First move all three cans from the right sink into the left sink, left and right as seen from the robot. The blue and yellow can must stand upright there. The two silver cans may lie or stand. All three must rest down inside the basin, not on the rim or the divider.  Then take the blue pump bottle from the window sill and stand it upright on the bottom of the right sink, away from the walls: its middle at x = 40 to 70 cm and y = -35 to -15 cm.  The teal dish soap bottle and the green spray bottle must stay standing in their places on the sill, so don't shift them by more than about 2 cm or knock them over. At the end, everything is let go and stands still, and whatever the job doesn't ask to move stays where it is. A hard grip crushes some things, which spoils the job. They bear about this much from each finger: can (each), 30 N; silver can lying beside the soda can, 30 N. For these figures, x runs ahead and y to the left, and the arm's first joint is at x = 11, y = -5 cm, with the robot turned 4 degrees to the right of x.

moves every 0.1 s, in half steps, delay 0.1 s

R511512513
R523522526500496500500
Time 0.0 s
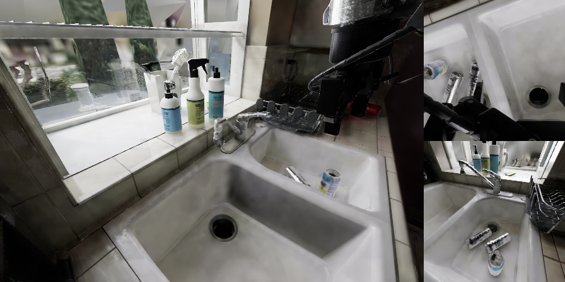C532 R563539323520598496416514447087e653477268

R548546554499492503500
R569564580499486503500
R591580600497480503500
R604590608497476505500
R609594611496472506500
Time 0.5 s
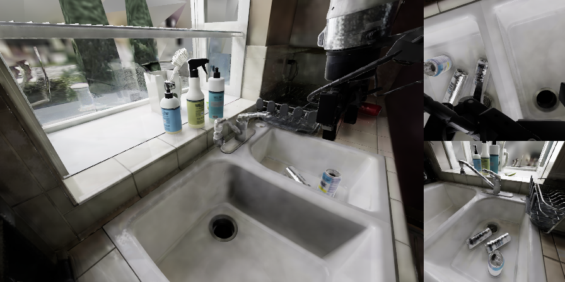C532 R573551337520598494420512441087e654477269

R610594608496470506500
R610594607496468506500
R608594607496468506500
R603596607496466506500
R602598609495466504500
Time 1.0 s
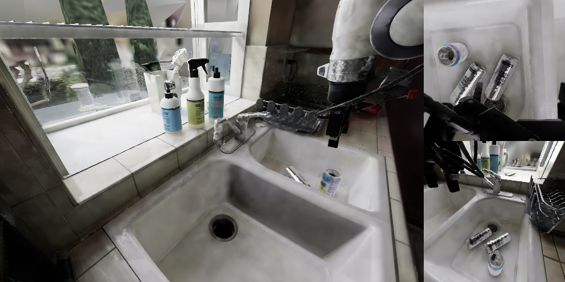C532 R593569358517598493432507427087e655477273

R600602610494468502500
R598606610494468500500
R595612605494472500500
R591616602494474500500
R575616578496480499500
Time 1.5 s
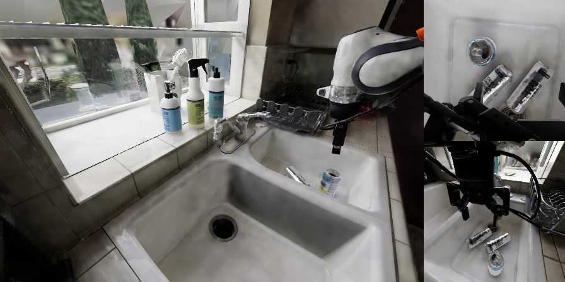C532 R609587375516598493444503417087e652476282

R558614554497484499500
R537592530499488498500
R524572515499492498500
R514540510501494497500
R511518509
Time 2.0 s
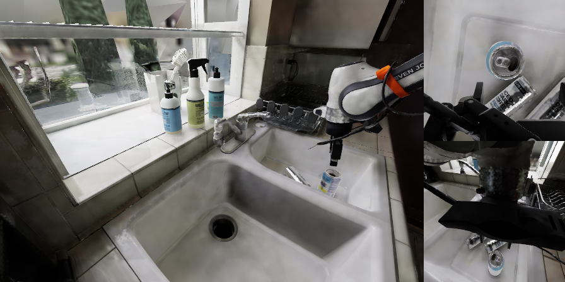C532 R618607382517598491450500414087e645477294

R510504509
R510498509
R509498508
R509498508
R508498506
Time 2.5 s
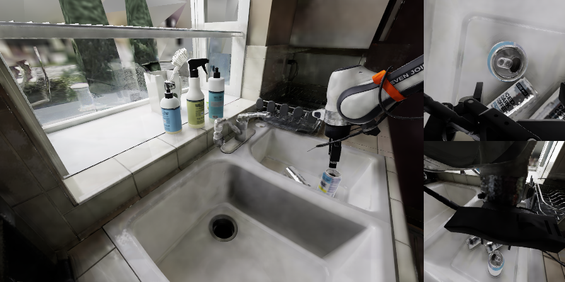C532 R618607382517598491451501413087e644477296

R508498504
R504498501
hold
hold
hold
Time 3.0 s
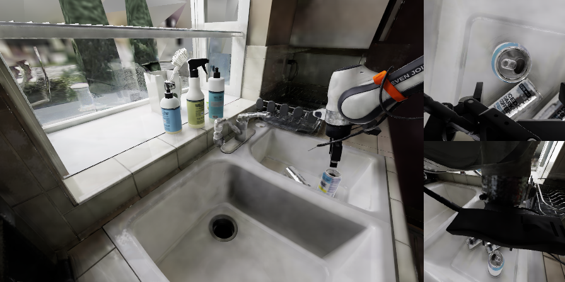C532 R619607383518598492451502413087e644477296

R509518495498494501500
R518538492498486501500
R526576489498476501500
R528606490498466501500
R527618491497474499500
R523618494497484499500
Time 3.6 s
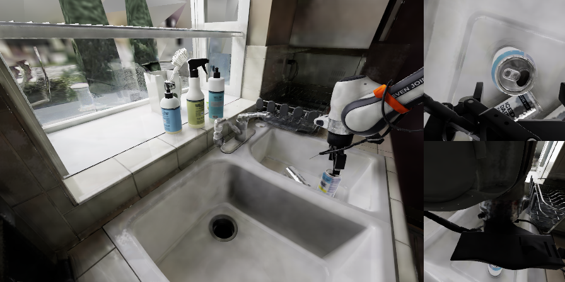C532 R622617381517598495463501407087e643478299

R517594501497494499500
R513570506
R509546508
R505530509
R503516509
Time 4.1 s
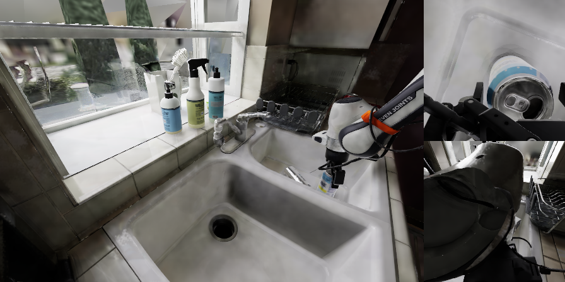C532 R625632380517598495468501405087e637480308

R503510509
R503506509
R503506509
R503506508
R503506508
R503506508499502498477
R501506508499500498477
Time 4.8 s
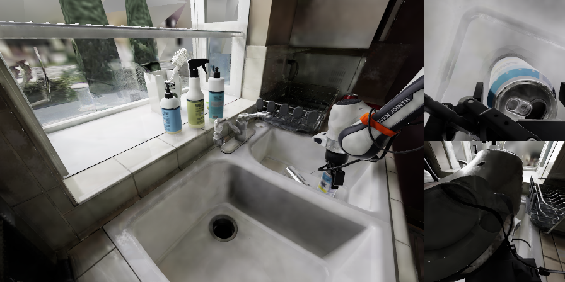C532 R625632380518598495467501405084e637481309

R500504506499500498480
R499502504499500498489
hold
hold
hold
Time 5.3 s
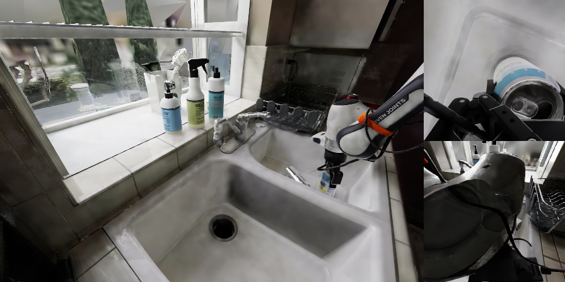C532 R625633381518598495467501405065e636481310

R499500496
R499500496
R499500496
R499500496
R499500496
R499484496
R497470497
R493434498
R488400502
R486374503
R485362501
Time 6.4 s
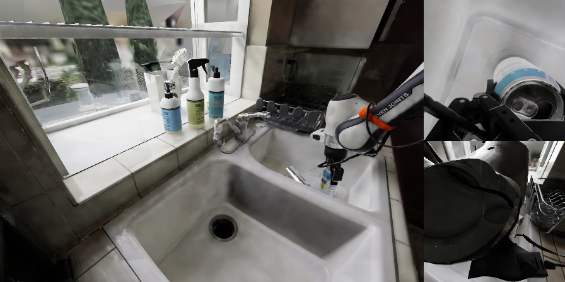C532 R625627382520598493468500405065e638480307

R488380496504500505500
R489402493
R493438492
R495466491
R496482493
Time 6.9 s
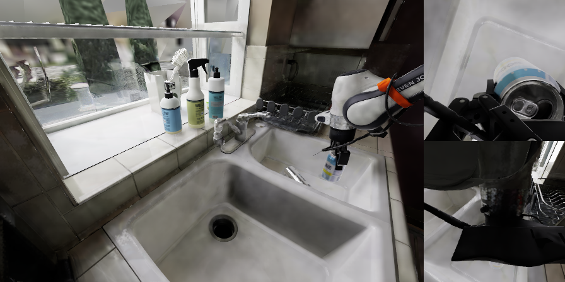C532 R624610382519598494467501406065e645477295

R496488493
R496490493
R496490493
R496490495
R498490494
R498494494
R500498494
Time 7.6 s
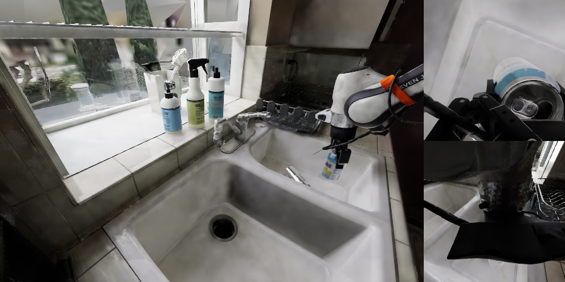C532 R623608382519598494468501405065e646477294

R500500494
R499502496
hold
hold
hold
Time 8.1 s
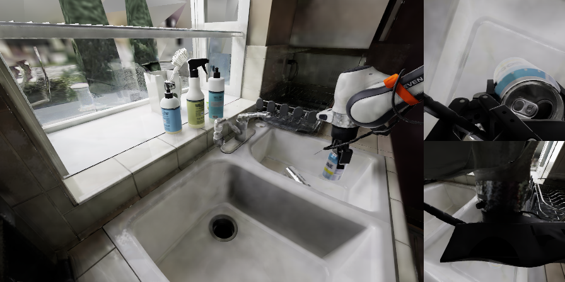C532 R623608381518598494468501405065e647476292

R483490493
R468476486
R434448467
R408424451
R383402440
R372388433501506502500
R367386431501506502500
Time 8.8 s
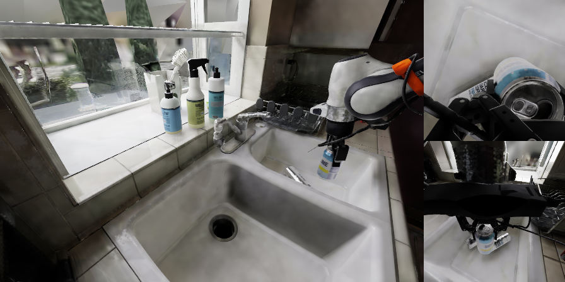C532 R609598374518598494470499405065e648476286

R367390431501506502500
R364402430501508502500
R360412429500508500500
R353428427498508501500
R349440426497508499500
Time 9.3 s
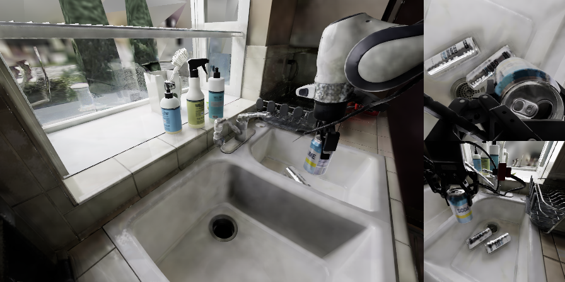C532 R581577357515599494470499405065e650476279

R342464425497508499500
R338484426497508499500
R334516427497508497500
R335540429495508497500
R337566435495508497500
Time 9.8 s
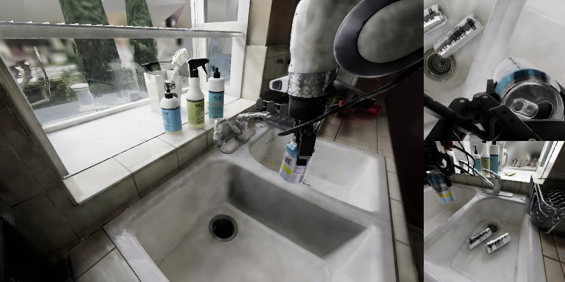C532 R556572341513599494471498404065e644476281

R336586439496508499500
R338606445496508501500
R343618447496508501500
R348628450496508501500
R351636453498508501500
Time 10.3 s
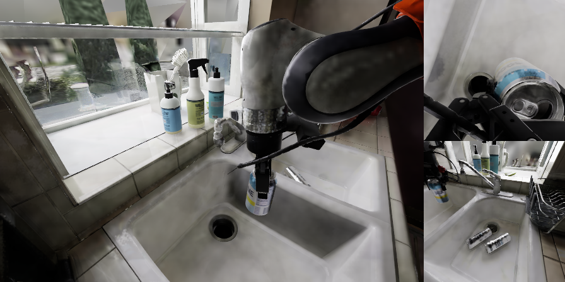C532 R528589325512599491471495405065e624480292

R356642456500508500500
R359646459502508499500
R365652461502506499500
R368658464504506501500
R381664473504506501500
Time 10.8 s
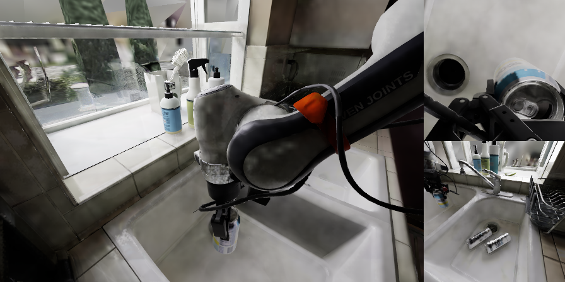C532 R506613314511599488469492405065e603491301

R394668479504506501500
R423654492504506501500
R447640505506504500500
R467606515508504499500
R477580518508504499500
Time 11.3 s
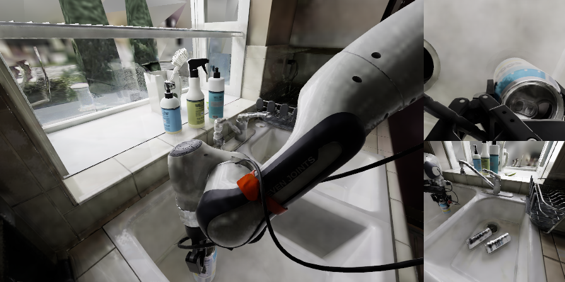C532 R496636309510599486469490405065e588505306

R480552517508504499500
R482538515508504499500
R484528514508504499500
R485524511510504499500
R487522513510504499500
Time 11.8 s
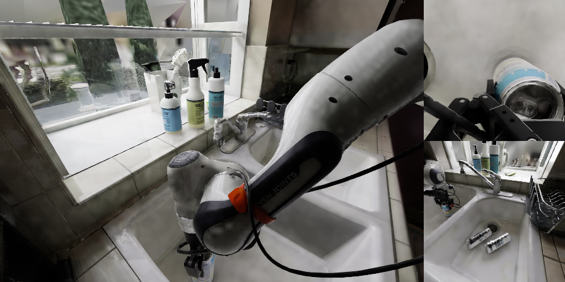C532 R494642309510598486468490406065e585510307

R489522512510502499500
R491522511508502499500
R492524513508502499500
R492522509506502500500
R491516505
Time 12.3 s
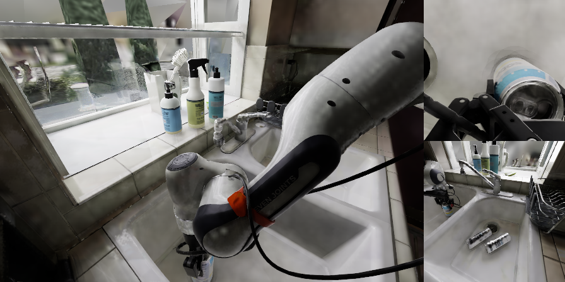C532 R494644310511599488468492406065e584511307

R494508502
R499504503
R501504502
R503504501
R503504501
R503504501500500500522
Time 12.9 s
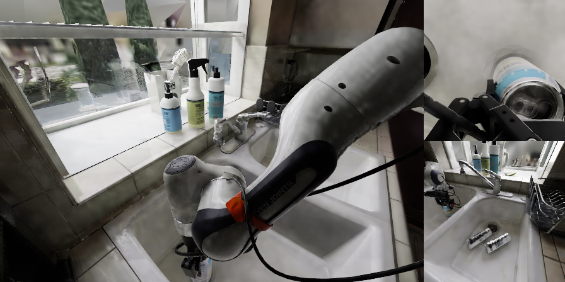C532 R493645311510599490467494406065e583512306

R503502501500500500522
R502502499500500500520
R501496497500500500511
R498468501
R494444502
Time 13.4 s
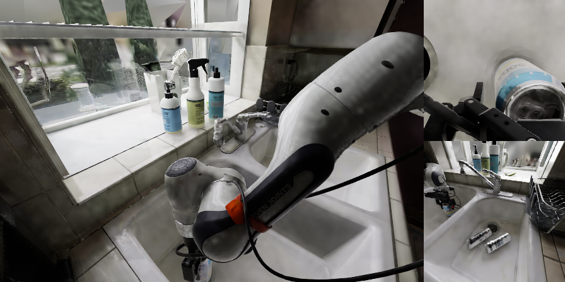C532 R493646311510599490467494406087e583512307

R494398508500502500500
R501360510499504498500
R531332523501512497500
R558318535499518498500
R596326546499526496500
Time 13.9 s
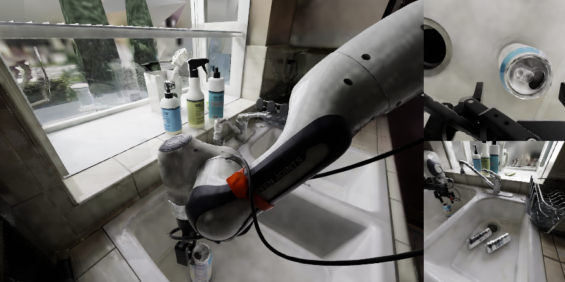C532 R490629316508599493465496406087e588506305

R627340550499530496500
R648360551499534496500
R659374552501536497500
R669390557501538497500
R673404562501540497500
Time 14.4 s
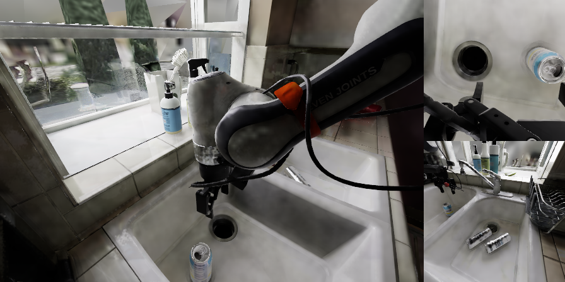C532 R509601333507600496447501416087e608488301

R677422569501542497488
R677438573502544499488
R674458577502544499491
R670472578502546499500
R664486580502544499500
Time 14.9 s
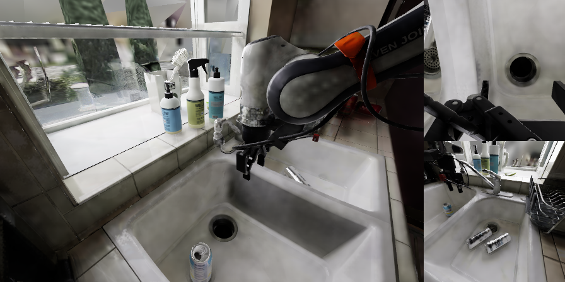C532 R538590353508600499426505433074e626480296

R660498586504544499500
R653508592506542498500
R649514598508542497500
R642522602507540496500
R637528606507538496500
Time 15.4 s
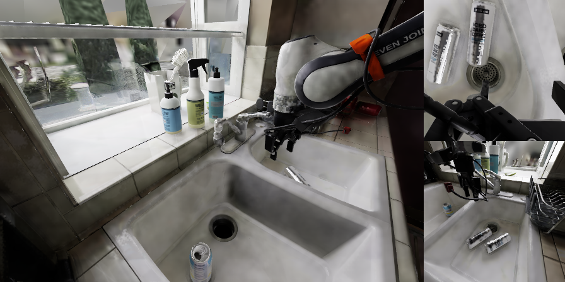C532 R563590372510600500412509454075e634478295

R624540612505534496500
R614554618505532496500
R597578617503530497500
R584594617503528495500
R560610590501520496500
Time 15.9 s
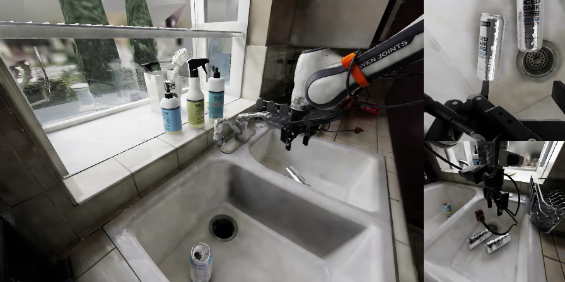C532 R586599395512599502404512475075e634479302

R540618562501514496500
R520602533499508496500
R510580516
R504544507
R504518505
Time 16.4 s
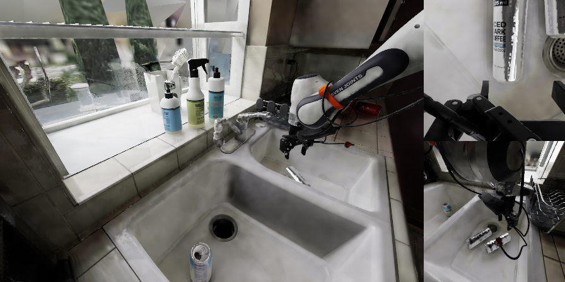C532 R593618404514599502403514482075e628485315

R503502503
R505496503
R504496501
R506496500
R506498498
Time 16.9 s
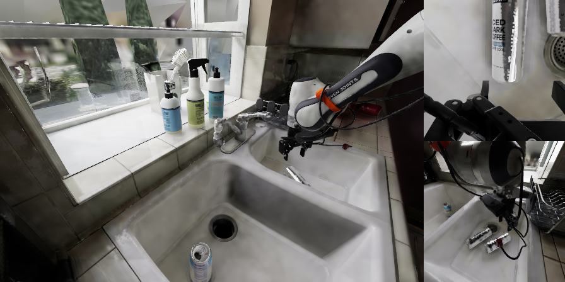C532 R593619405514599502403514482075e627486317

R503498497
R501498496
R498498494
R498498494
R501498496
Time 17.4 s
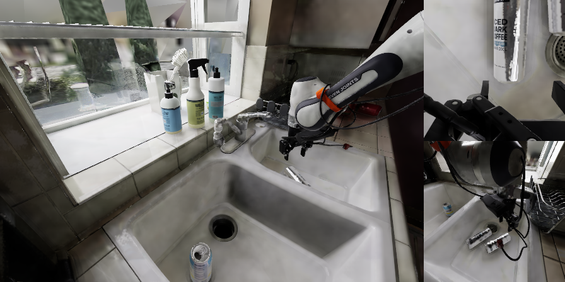C532 R593619405514599502403514482075e627486317

R501498496
R503498497
R503496497
R503496497
R501498496
R501498496
R501498496
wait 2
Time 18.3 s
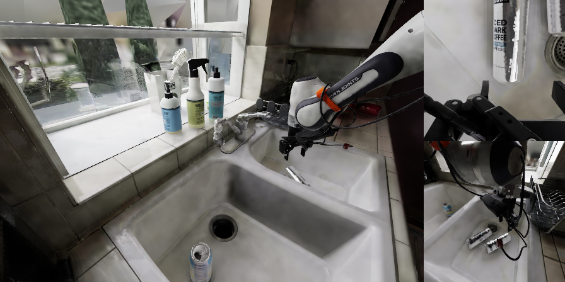C532 R593619405514599502403514482075e627486317

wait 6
R504518494
R509534489
R516564484
R520588485
R521608493
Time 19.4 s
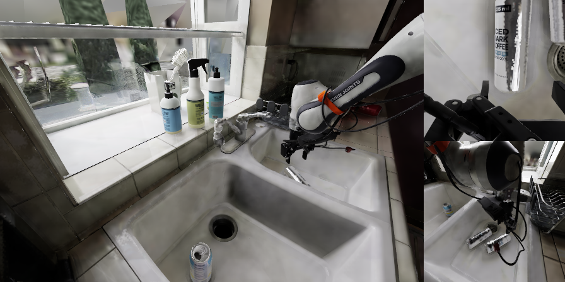C532 R595624401515599500403515482075e626487318

R520618502
R514608510
R512596517
R506572519
R505554521
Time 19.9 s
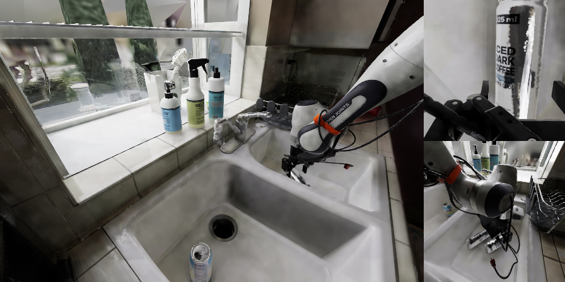C532 R598641398514599500403514482075e623492325

R503536522
R502526525
R502520525
R500516525
R500514525
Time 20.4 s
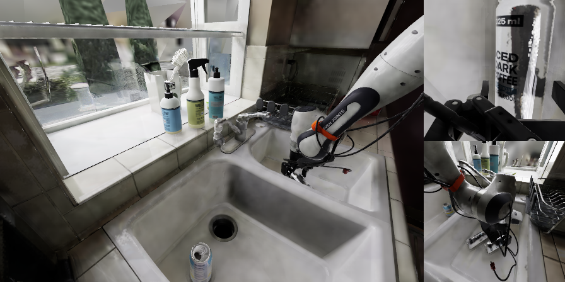C532 R599644398514599500403514482075e622494327

R500514525
R502514525
R501516523
R503514520503498501477
R501512515502498499477
R501506508502498499480
R499502503500498500490
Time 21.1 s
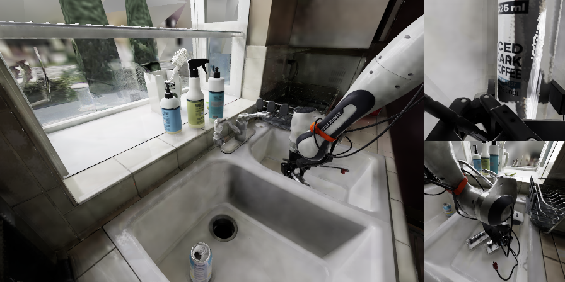C532 R599646401514599502403514482055e621495329

hold
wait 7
R499484496
R497468497
R494432496
R492396496
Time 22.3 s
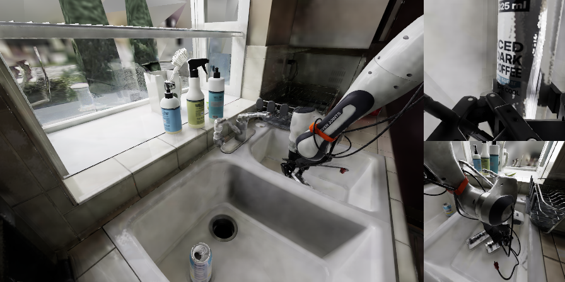C532 R599646402514599502403514481053e621495328

R494370494
R494358489
R496378487
R498402482
R500438481
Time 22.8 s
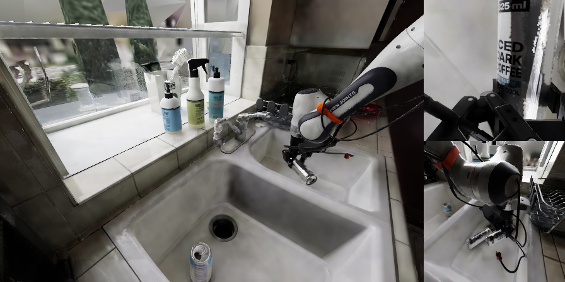C532 R597626403514599503403514481053e626488320

R502466480
R502482480
R502488480
R502488482
R501488483
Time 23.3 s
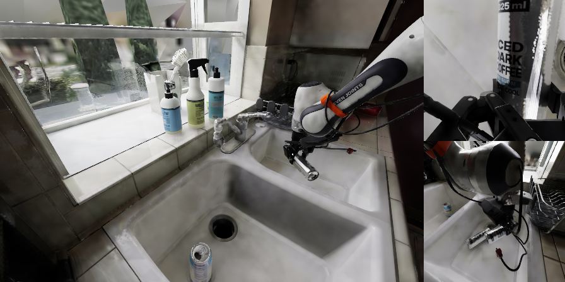C532 R597623403514599503403515481053e628486317

R499486485
R498488488
R499492492
R500496494
hold
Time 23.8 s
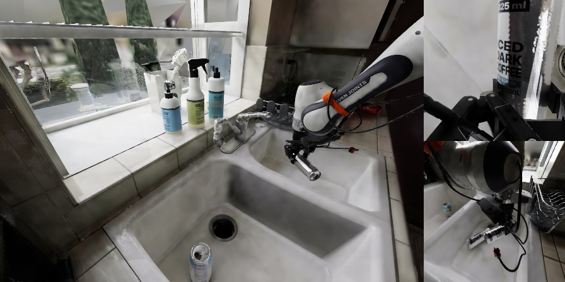C532 R597621401514599502403515481053e629485315

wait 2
R499502504
R499502504
R499502504
R499502504
R499502504
R499502504
R499502504
R499502504
R499502504
R499502504
R499502504
R499502504
R492484494
R483466482
R467428458500496500500
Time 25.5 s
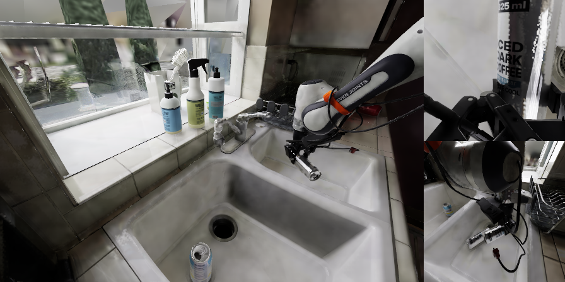C532 R597620401514599502403514481053e630484313

R454392433500492500500
R440360410500490500500
R435344393500490500500
R428356374500490500500
R424374361500490500500
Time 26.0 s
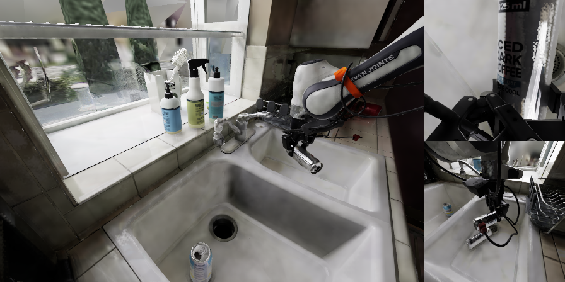C532 R586602391514599501405513473053e634480303

R419408348501488497500
R415432343501488497500
R413458342501488497500
R411474342499488498500
R412494344499486498500
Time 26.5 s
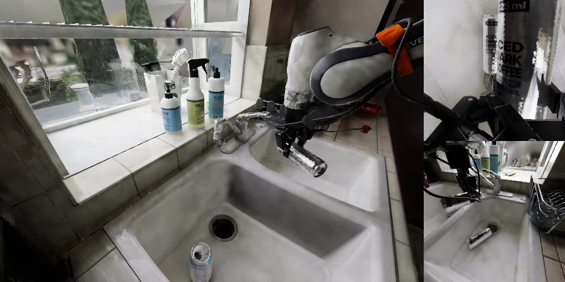C532 R566585365513599502409513462053e639476288

R410506347501486497500
R412528352501486497500
R414544356501488496500
R415572366501488496500
R412596378499488498500
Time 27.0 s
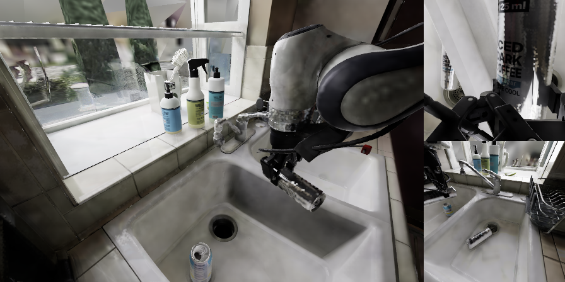C532 R547588336514599503415514449053e636476285

R416622393500488500500
R422640406500490500500
R431654420502490499500
R437664431505488496500
R439670438506488498500
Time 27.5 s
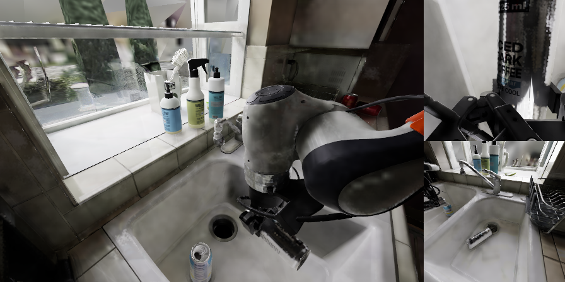C532 R532612313514599502422512439053e619482292

R437672439506490498500
R443672450504494499500
R450672458504496499500
R463652479
R475634496506500500500
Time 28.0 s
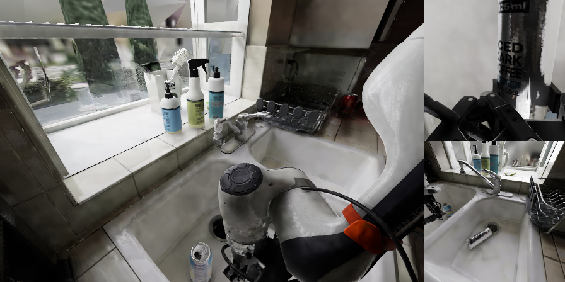C532 R524643302515599501426512434053e599494301

R483598506507500502500
R486568509509500501500
R488540508509500503500
R489524506509502503500
R493512504509502503500
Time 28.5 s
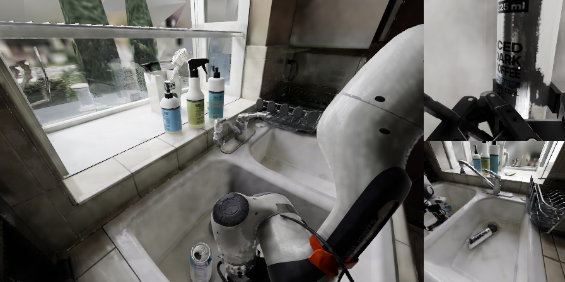C532 R522656302516599501426512434053e589503304

R495508504509500503500
R497506505509500503500
R497504505509500501500
R497504505509500501500
R497504505507500502500
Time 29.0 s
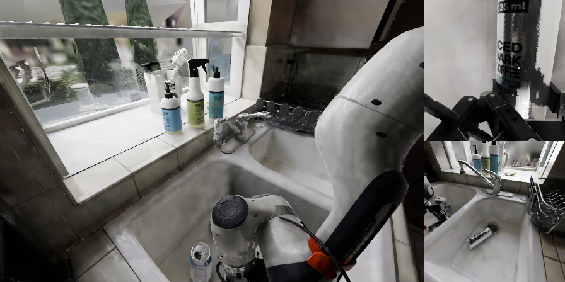C532 R522657302515599502426513434053e589504304

R499504503507500502500
hold
hold
hold
hold
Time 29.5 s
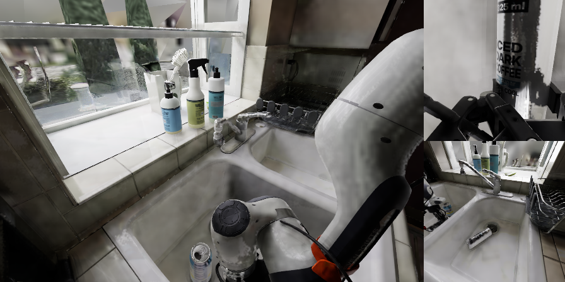C532 R522657302515599505426514435053e588504303

hold
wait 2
R502498499500500500523
R502498499500500500523
R502498499500500500520
R502498499500500500512
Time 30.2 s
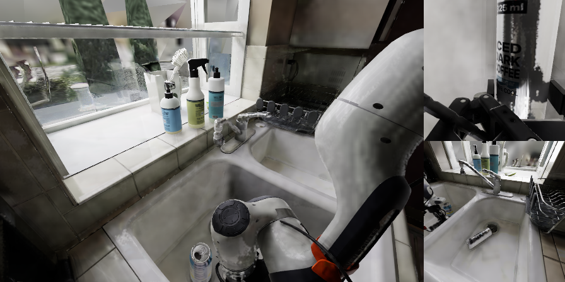C532 R521657302514599505426514435068e588504303

R499476498
R497456497
R499410503
R504370507
R527338525
